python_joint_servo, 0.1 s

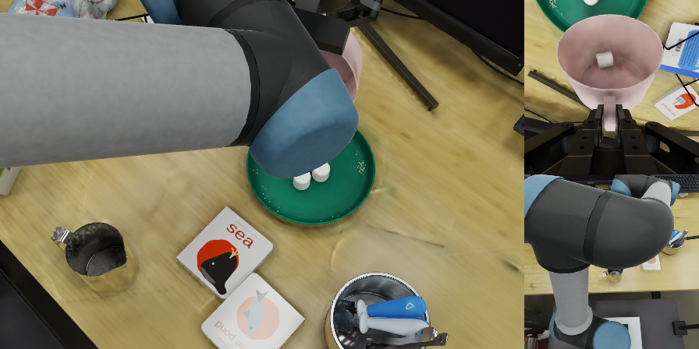R joints -201 -70 100 -137 -73 -222, 681 -47 203, 37 16 -91, -40 92 0, 12. Camera 284 -315 704, 33 31 -89, 69 -73 0
arm.servo_j([-3.514, -1.223, 1.739, -2.388, -1.282, -3.878])
arm.gripper.move(0.012)

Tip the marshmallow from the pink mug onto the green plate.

arm.servo_j([-3.597, -1.277, 1.919, -2.615, -1.135, -3.915])
arm.gripper.move(0.000)
